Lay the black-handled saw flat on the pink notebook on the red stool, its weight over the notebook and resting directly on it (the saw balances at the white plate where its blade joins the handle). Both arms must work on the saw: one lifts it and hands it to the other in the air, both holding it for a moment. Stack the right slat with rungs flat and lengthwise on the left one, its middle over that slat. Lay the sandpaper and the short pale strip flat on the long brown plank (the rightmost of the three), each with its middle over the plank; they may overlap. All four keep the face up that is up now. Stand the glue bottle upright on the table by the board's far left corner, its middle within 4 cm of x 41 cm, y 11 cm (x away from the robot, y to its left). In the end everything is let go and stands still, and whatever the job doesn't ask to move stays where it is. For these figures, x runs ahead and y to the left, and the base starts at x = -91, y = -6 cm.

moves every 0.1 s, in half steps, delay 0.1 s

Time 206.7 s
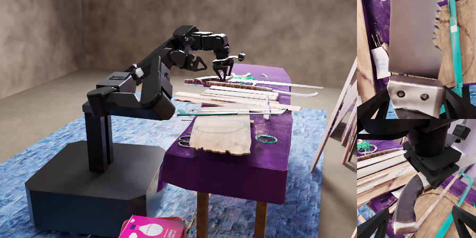C520 R526598695579539547554492416079e475608604 L555615703517598492458500409065e503571771

L501490473494506501490
L501490471494504501490
L497492472496504501490
L497492474498506500490
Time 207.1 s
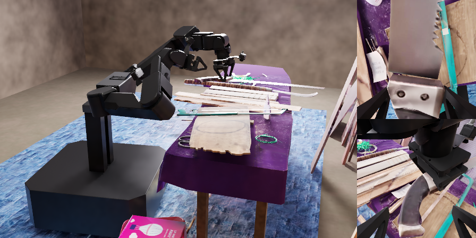C520 R526598695579539547554492416079e475608604 L556615699516598489455498411065e504571769

L499492476
L500492478496502501490
L499492476496504501490
L499492482
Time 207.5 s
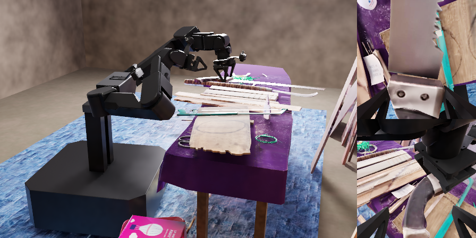C520 R526598695579539547554492416079e475608604 L556614696516598488452497412065e504572766

L498494488
L497496493
L497496493
L497496493
L497496493
L497496493
L499496494
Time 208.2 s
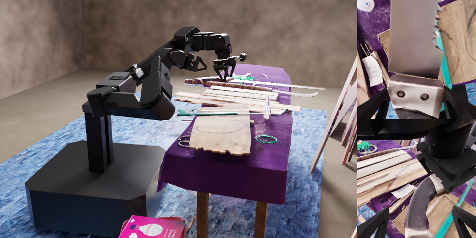C520 R526598695579539547554492416079e475608604 L556614695516598487451496413065e504572765

L499496496
hold
hold
R507522503
R513546506498498502500
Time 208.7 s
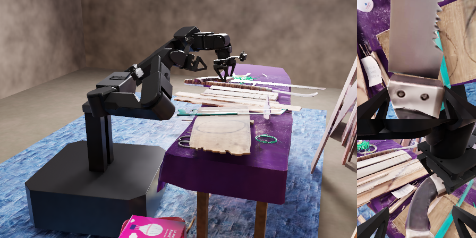C520 R526598695579538548554492416079e475609604 L556614695515598487452496413065e504572765

R518564507497498505493
R519564505497500507493
R513546506
R513534506
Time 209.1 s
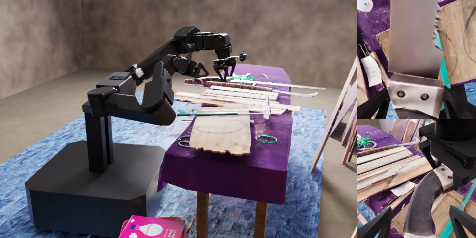C520 R529606696578540548555493417072e477613604 L556614694515598487452496413065e504572765

R513532506
R513530504
R509524504
R510520508
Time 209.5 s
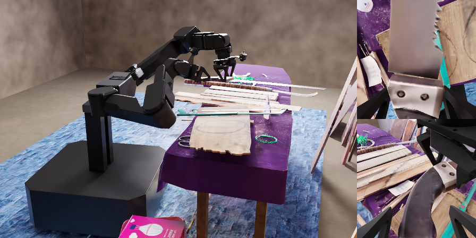C520 R531610696578540548555493417072e478615604 L556614694515598487452496413065e504572765

R514516510
R517518513
R519518513
R518514509
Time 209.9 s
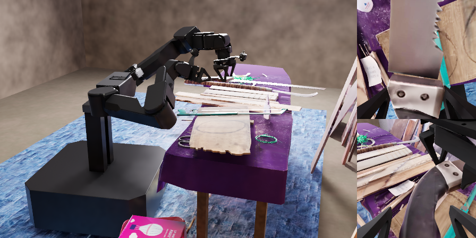C520 R531612698578540548555492417072e479616605 L556614694515598487452496413065e504572765

R515510503
R513508502e509514506
R513508502500500502460e509514506
R511510504501500504460
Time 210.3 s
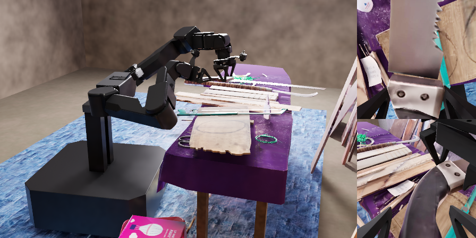C520 R532613698578540548555491417064e480616606 L556614694515598487452496413065e504572765

R512504500501502504460
R509504502500500502460 L498502498
R509504502500500502460 L498502498
R509504502500500502460 L498502498
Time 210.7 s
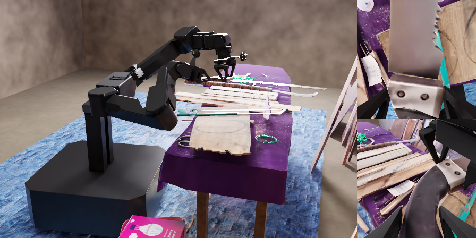C520 R533613698578540548555492417046e480617606 L556613695515598487453496412065e504572765

R509506502 L498504498
R507506503 L498504498
R507506503
R507506503
R507506503
R507506503
R507506503
R507506503
R507506503
R505506503 L496502499
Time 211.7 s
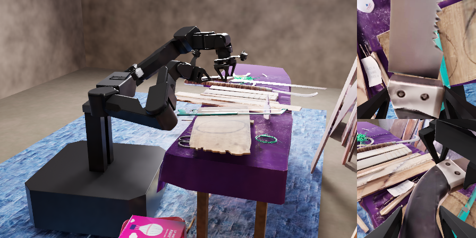C520 R533613698578540548555492417046e480617606 L556613695516598487452496412065e504572765

R505504503 L496502499
R503504504 L496502499
R503504504 L496504499
R503502504 L496504499
R503502504 L496504499
R503502504 L496502499
R503502504 L496502499
R503502504 L496504499
R502502502 L495504497
L495504497
L495504497
L495502497500502502523
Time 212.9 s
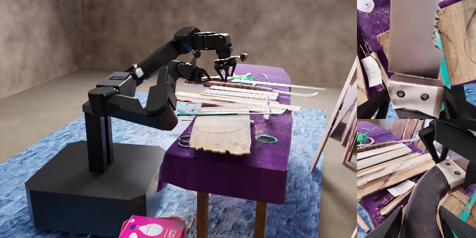C520 R533613698578541548555492417046e480617606 L557614695515598486452495412065e505572765

L495502497500502502523
L495502497500500500521
hold
R499496496 L503504504
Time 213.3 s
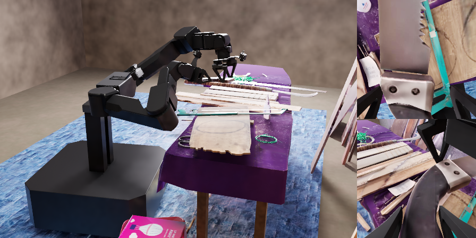C520 R534614699577542548556493417045e481618606 L555614694515598486450495413087e504572765

R499496496 L505504503
R499496496 L505504503
L505476515497496494500
L507448527494494489500
L507446525494496489500
L519466549495494493500
L529500570500490498500
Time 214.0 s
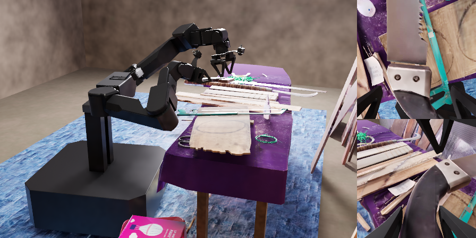C520 R534614699577542548556493417045e481618606 L554607696518597484449495414088e502570769

R481498477502504500490 L537510587502488498500
R465494454502510500490 L537514587502490498500
R451490436502512498490 L532516584502492500500
R449484434501510496490 L534516585502492500500
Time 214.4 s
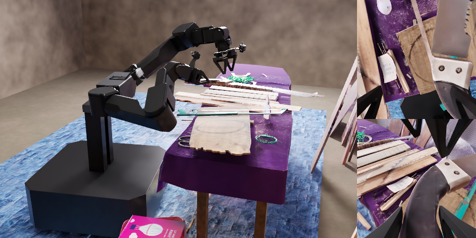C520 R531615694578543546553494415045e478618604 L559607709520597484451496413088e502570779

R446482439501510494490 L534516585502490500500
R448480438501510494490 L532518586502490500500
R446482441501510494490 L532520586504490499500
R448482438501512494490e438512463 L532522586502490502500
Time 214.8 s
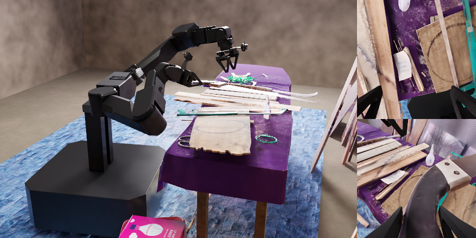C520 R522613682581542540546495411045e467618595 L563609723522597485452497412088e502572789

R448482438499510494490e436512463 L532524584502490502500
R450484440503510493490 L534526585502490502500e491508540
R451492434504512497490 L532532584502490502500e490508536
R452496438502512498490 L530526586502488502500
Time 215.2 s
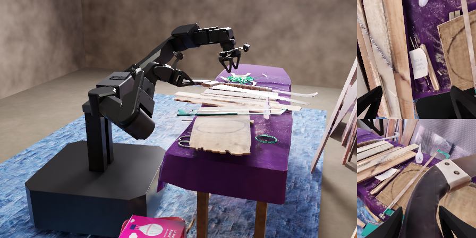C520 R513610670585540534539496408045e454620588 L568613736521597487453499412088e501574797

R454496437502514500490 L530522586502488500500
R452498438500512500490 L533526588502488500500
R452498438500512498490 L530530586502488502500
R453498433502514498490 L533532588501484504500
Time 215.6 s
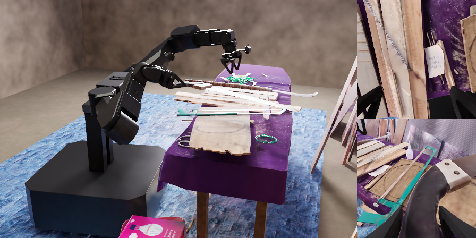C520 R504608659588539528532497405045e439623583 L572616749522597489454500411088e500577803

R452500438502514498490 L534540585501484506500
R452502438502516498490 L535546587501484506500
R450504438502516500490 L532546586501482506496
R450506438502516500490e367508508 L530546586503482506500
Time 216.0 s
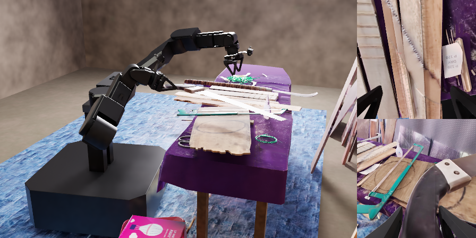C520 R495608647590539521524498403045e418626580 L576622761520598490457500410087e500580808

R449506436502516498490 L530548584503484506500
R449510434500518498490 L530552584501484508500
R449514434500522502490 L530554586501482508500
R449514436502520502490 L529552588503482506500
